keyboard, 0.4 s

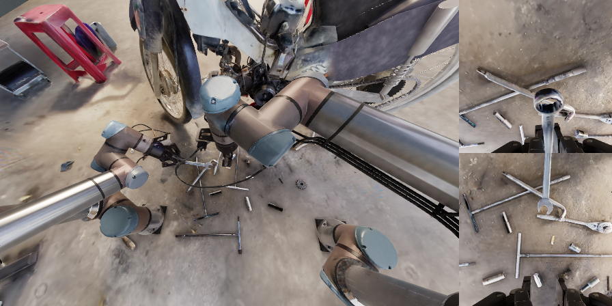R -27 477 200, 1 100 0, 9 0 100, 32. L -286 622 244, 60 79 -12, 15 4 99, 14. Camera 782, -5 91 41, 100 6 0

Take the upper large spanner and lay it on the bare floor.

R> x1 L> a37 r13 w22 i2 q21 j5 x14
